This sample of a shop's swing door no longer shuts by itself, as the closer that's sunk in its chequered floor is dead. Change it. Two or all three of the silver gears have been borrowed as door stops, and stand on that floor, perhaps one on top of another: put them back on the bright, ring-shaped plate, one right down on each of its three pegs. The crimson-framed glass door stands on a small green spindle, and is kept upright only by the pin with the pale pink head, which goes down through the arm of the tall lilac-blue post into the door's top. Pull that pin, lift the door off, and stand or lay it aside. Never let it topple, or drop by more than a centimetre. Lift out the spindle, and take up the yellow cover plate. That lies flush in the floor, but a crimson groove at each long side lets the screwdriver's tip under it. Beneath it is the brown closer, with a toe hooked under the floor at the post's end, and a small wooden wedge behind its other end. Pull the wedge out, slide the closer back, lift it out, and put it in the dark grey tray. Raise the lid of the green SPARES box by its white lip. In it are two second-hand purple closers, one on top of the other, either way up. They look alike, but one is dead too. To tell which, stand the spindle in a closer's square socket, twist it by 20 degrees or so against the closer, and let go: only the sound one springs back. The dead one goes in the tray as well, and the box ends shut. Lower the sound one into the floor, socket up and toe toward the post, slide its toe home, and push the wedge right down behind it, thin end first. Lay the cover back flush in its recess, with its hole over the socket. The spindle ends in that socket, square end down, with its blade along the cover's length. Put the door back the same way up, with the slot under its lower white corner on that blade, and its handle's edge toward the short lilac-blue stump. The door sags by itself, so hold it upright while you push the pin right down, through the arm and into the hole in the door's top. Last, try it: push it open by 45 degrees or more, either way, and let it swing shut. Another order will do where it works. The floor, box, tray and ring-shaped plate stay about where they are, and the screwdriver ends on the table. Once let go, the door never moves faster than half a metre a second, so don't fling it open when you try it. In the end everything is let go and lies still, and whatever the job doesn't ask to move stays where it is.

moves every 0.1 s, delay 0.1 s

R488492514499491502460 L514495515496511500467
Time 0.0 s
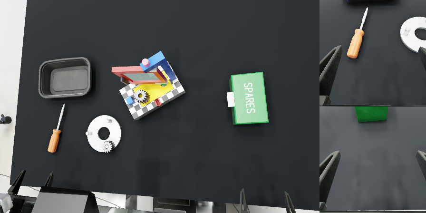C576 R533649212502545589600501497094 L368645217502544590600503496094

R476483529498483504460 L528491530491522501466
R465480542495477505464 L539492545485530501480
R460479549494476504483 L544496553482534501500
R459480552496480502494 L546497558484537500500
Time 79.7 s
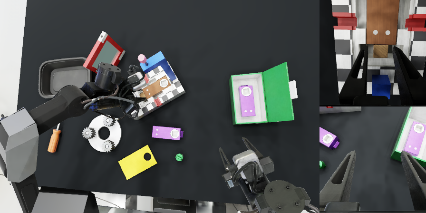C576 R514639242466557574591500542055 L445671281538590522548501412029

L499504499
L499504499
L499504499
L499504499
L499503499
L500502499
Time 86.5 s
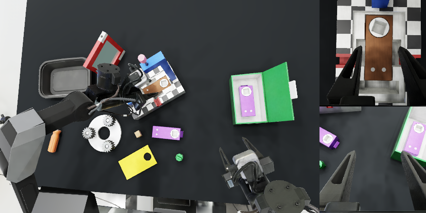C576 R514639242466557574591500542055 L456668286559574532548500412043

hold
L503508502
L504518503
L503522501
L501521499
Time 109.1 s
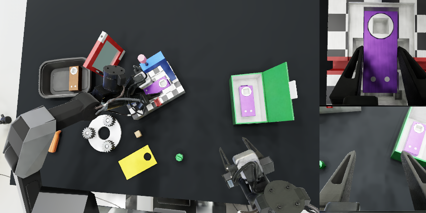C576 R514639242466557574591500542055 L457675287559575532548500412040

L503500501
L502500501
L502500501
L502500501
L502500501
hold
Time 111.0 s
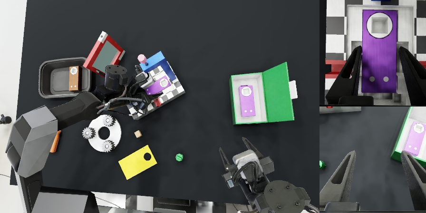C576 R514639242466557574591500542055 L457674287558576531548500412045

L490465480496499500500
L481474458495500506500
L475484441495501511500
L473489435495502510500
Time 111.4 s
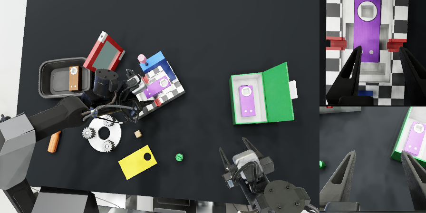C576 R514639242466557574591500542055 L451666277552581528549498413045

L472489440496502508500
L472491449497500508500
L474492455498500507500
L483501467498500504500
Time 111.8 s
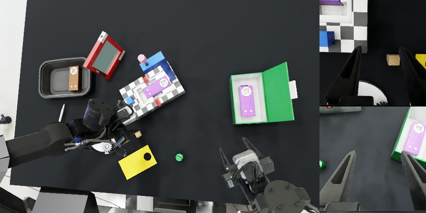C576 R514639242466557574591500542055 L440664255540589522549500413045

L490508477499500502500
L499511489
L504512494
L506510499
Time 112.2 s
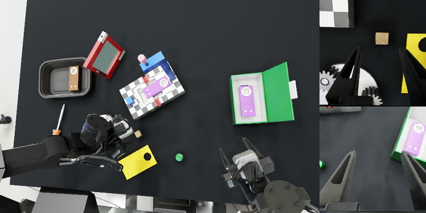C576 R514639242466557574591500542055 L437667247537590521549500413045

L505511498
L503508498
L501504498
L500502499
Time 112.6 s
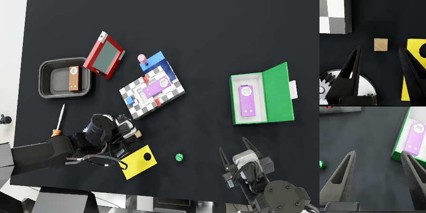C576 R514639242466557574591500542055 L439669247537590521549500413045

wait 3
L501509499499499500500
L503517498499498500500
L502519497
L499517498
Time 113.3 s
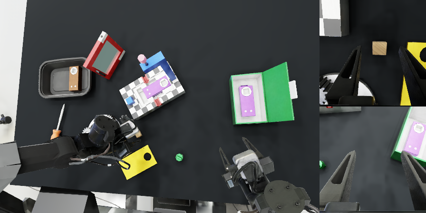C576 R514639242466557574591500542055 L440673247537590522550500414045

L499509500
L499504500
hold
hold
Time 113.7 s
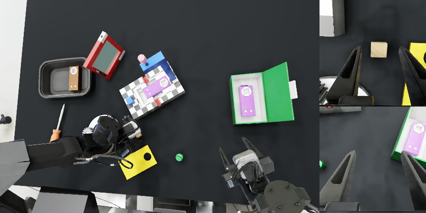C576 R514639242466557574591500542055 L440676246537591521551500414045

hold
L500500500500500500460
L500500500500500500460
L500500500500500500471
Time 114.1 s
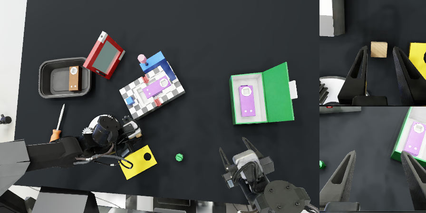C576 R514639242466557574591500542055 L440676246537591521551500414020

L500500501500500500482
L499500500500500500482
L500500500500500500482
L500493500
L500486500
L504472509
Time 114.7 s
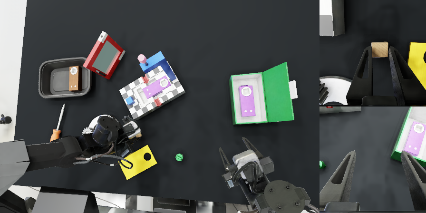C576 R514639242466557574591500542055 L439676246536591520551499414020

L510457520501500498490
L517456541502501495490
L520463555501502495490
L515477559502500497490
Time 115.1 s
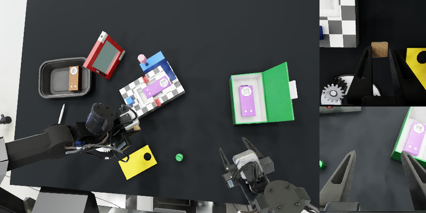C576 R514639242466557574591500542055 L443662255539590519548498412020

L510490555502500499490
L501505540500500502490
L494515530499498504490
L494518516499499504490
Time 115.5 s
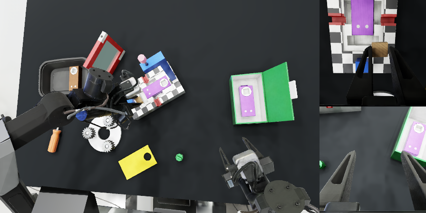C576 R514639242466557574591500542055 L446658274539589521548500412020

L498516509
L500511506
L500509506
L500505503
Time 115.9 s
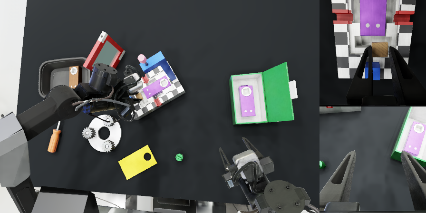C576 R514639242466557574591500542055 L444664278536591520548500412020

L501501502
L501499501
L501498501
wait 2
L500501503
L499503506
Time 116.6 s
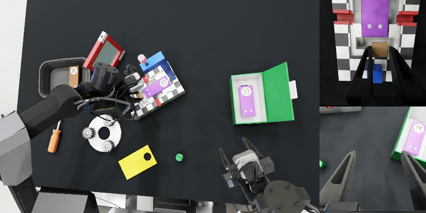C576 R514639242466557574591500542055 L444665279537591520548500412019

L498507505
L499510502
L500514500
L500519499
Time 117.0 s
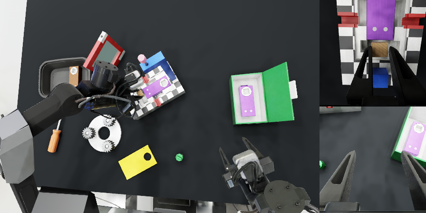C576 R514639242466557574591500542055 L444667281537590521548501413019

L499519499
L499516498
L500508499
L500503499
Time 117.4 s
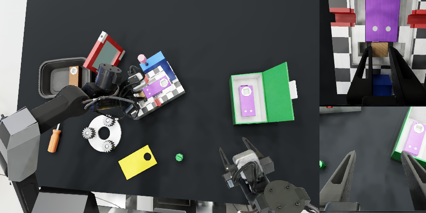C576 R514639242466557574591500542055 L444673280537591521548500413019

hold
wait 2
L500500500500500500514
L500500500500500500511
L500500500500500500508
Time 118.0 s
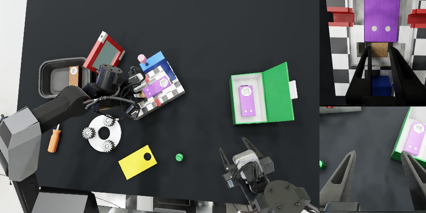C576 R514639242466557574591500542055 L444673280537591521548500412025

hold
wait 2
L500492500
L500484500
L501487500
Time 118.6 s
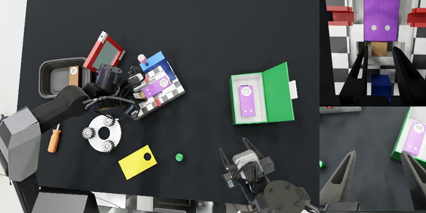C576 R514639242466557574591500542055 L444672280536591520548500412029

L502492501
L501497500
L501498499
L501498499
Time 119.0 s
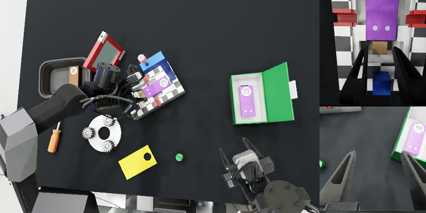C576 R514639242466557574591500542055 L444670280537591520548500412029

hold
hold
hold
hold
L501499500500500500471
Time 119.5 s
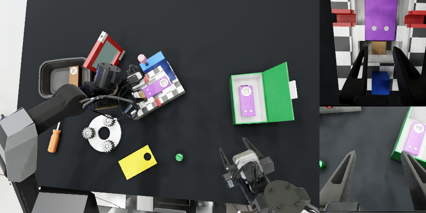C576 R514639242466557574591500542055 L444670280537591520548500412029

L501499500500500500471
L501504500500500500485
L500510500
L500513500
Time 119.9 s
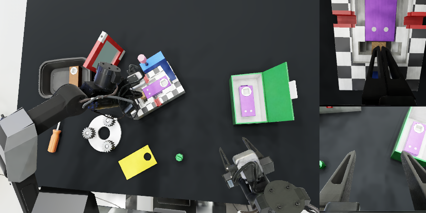C576 R514639242466557574591500542055 L444670280537591521548500412000

L499514499
L499512499
L499508499
L499505500
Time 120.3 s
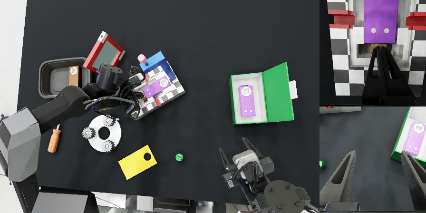C576 R514639242466557574591500542055 L445672280537590521549501413000

L499505499
L499505499
L499505499
L499505499
L499505499
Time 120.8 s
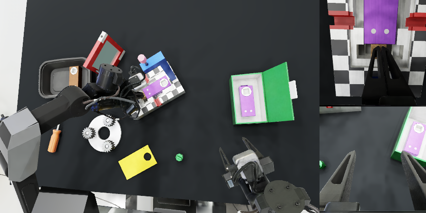C576 R514639242466557574591500542055 L445672280538590521548500412000

L499504499
L499504499
L499493499499500501540
L499482499499500501540
L499470489503501502540
L500460480507503501540
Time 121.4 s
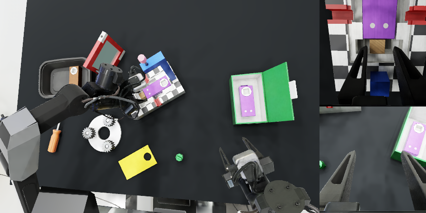C576 R514639242466557574591500542055 L443672279534592519548501412037

L498463456510504498540
L493471441512502496525
L487485428506500494509
L484494424501499491500
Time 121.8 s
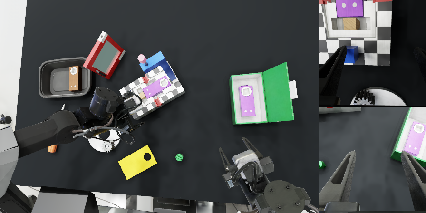C576 R514639242466557574591500542055 L441666262534590528546510412083

L485497431501499489500
L486498436502499489500
L488499444501499489500
L490500449500500490500
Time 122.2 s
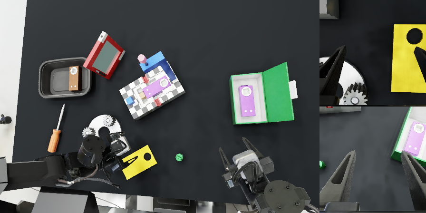C576 R514639242466557574591500542055 L435669235542586528549505413084

L495504465500500492500
L499509475500500494500
L503509488500500496500
L506510493
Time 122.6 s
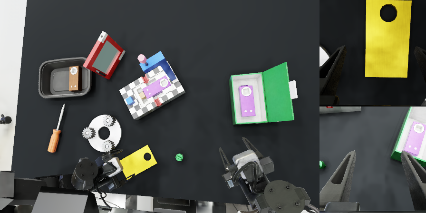C576 R514639242466557574591500542055 L433672222549582528550500413084

L508507499
L508506500
L506502500
L504498501
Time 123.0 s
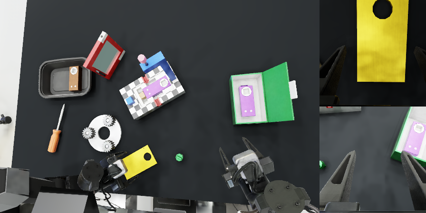C576 R514639242466557574591500542055 L434677221549583527549500413084

L503495502
L503494502
L503494502
L503494502
L503495502
L502496502
L502497502
L501498501
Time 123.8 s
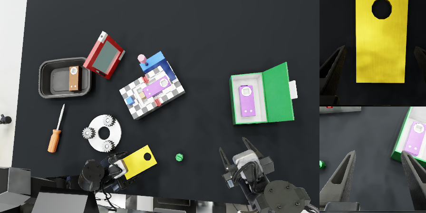C576 R514639242466557574591500542055 L435677221550582527549500413084

hold
hold
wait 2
L504507500
L507514500
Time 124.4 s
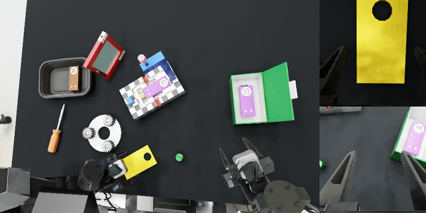C576 R514639242466557574591500542055 L435676221550582528549499413084

L504519498
L499520497
L497513498
L497508498
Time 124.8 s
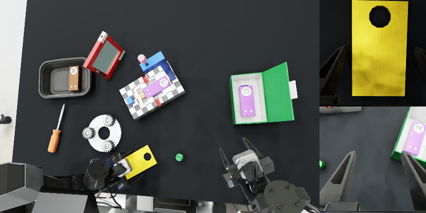C576 R514639242466557574591500542055 L438680221552581528549499413084

L498504499
L498503499
L498503499
L498503499
L498503499
L498502499
L498502499
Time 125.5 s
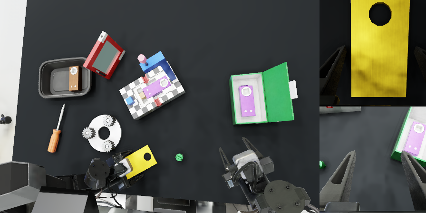C576 R514639242466557574591500542055 L438681221551581528549499413084

L499502499
L499502499
L499501499
hold
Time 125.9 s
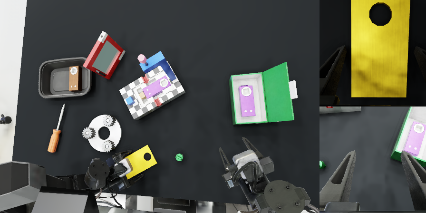C576 R514639242466557574591500542055 L438681221551581528549499413084

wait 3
L499501500500500501460
L499501500500500501460
L500501499500500500460
L500501498500500500460
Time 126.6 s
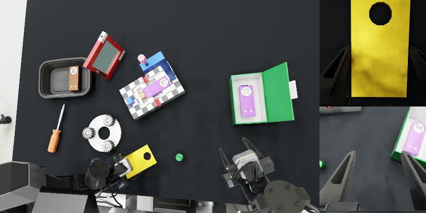C576 R514639242466557574591500542055 L437681222551581529549500413072

L500501499500500500460
L500494498
L500487498
L503474511
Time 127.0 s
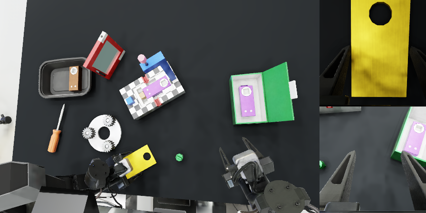C576 R514639242466557574591500542055 L436681221549582528549500413072

L509462526502499499490
L517457554504497498490
L522459573505497498490
L521464581505497499490
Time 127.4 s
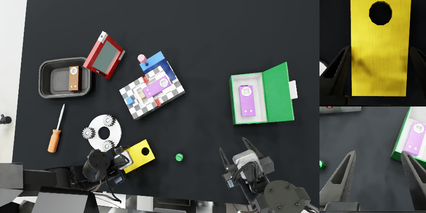C576 R514639242466557574591500542055 L438673230544586525547502412072

L520468579504498499490
L518473576503498499490
L517477575502498500490
L515483569501498497490
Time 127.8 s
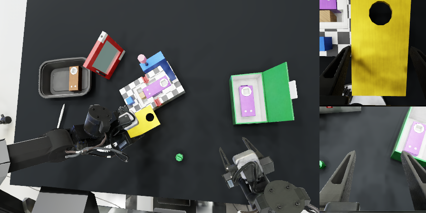C576 R514639242466557574591500542055 L444662258542586527547504412072

L514490564501499493490
L509500552501499493490
L507505544502498493490
L508509525502499495490
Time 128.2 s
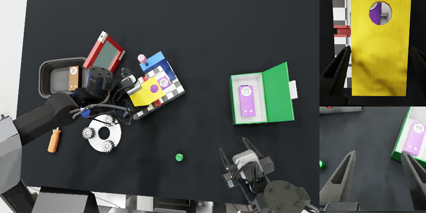C576 R514639242466557575591500542055 L449661280548584526548500412072

L509509512502499498490
L510506505
L511502505503500498490
L509500503502500498490
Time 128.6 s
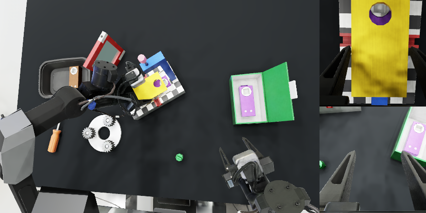C576 R514639242466557575591500542055 L450666284548583526549499413072

L506499502
L505494503502500498490
L504491504503500498490
L504490505503500497490
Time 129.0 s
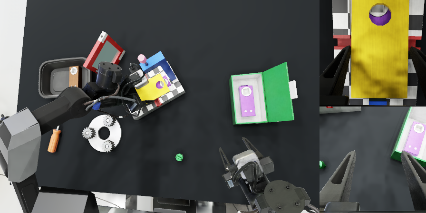C576 R514639242466557575591500542055 L451669283548584525548499412072

L504490504503500497490
L503491504503500498490
L502492502
L501496501
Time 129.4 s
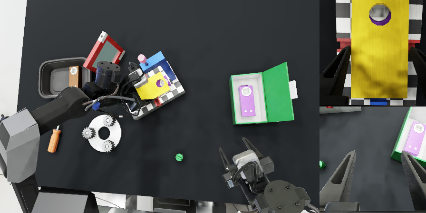C576 R514639242466557575591500542055 L452667284549583527548499412072

L500498501
hold
hold
hold
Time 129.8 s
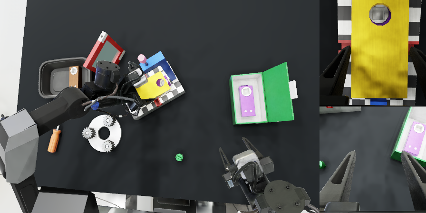C576 R514639242466557575591500542055 L452666284550582528548500412072

hold
L502504501501500498490
L504507502502500495490
L503510501501500495490
L501510501501500497490
L500506501
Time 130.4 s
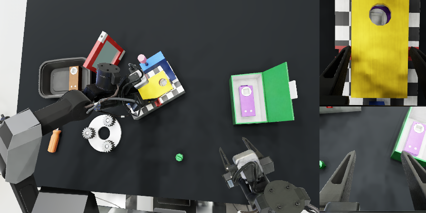C576 R514639242466557575591500542055 L454668285555578530548499412072

L500504500
L500503500
L500503500
L500503500
L500503499
L500503499
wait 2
L499503500
L499505501
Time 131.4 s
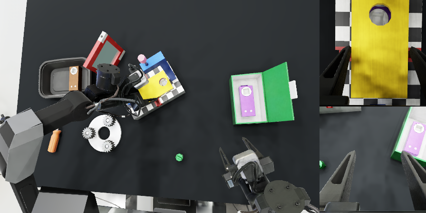C576 R514639242466557575591500542055 L454669285556578530548500412072

L499505500
L500503500
hold
hold
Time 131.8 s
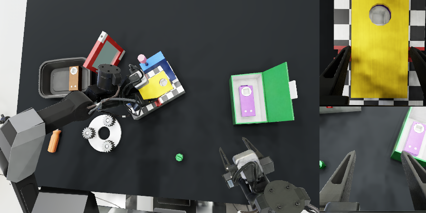C576 R514639242466557575591500542055 L454670285555578530548499412072

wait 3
L499500500
hold
L499501500
L499502500
hold
L500501501
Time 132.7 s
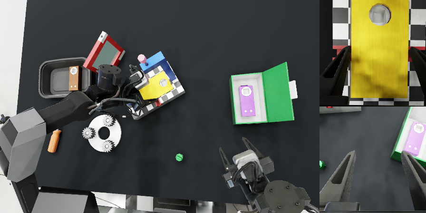C576 R514639242466557575591500542055 L453671285555578530548499412072

hold
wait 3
L500499500500500500514
L500498500500500500513
L500492500500500500510
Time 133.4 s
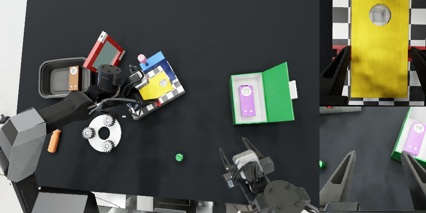C576 R514639242466557575591500542055 L453671285555578530548499412078

L500486499
L500488500
L501492500
L500497499
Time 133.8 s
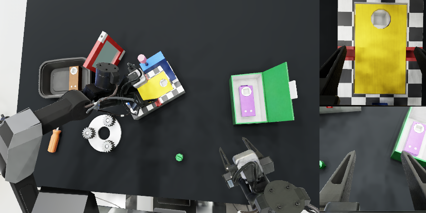C576 R514639242466557575591500542055 L453668286556577530548500412083

L500499498
hold
hold
hold
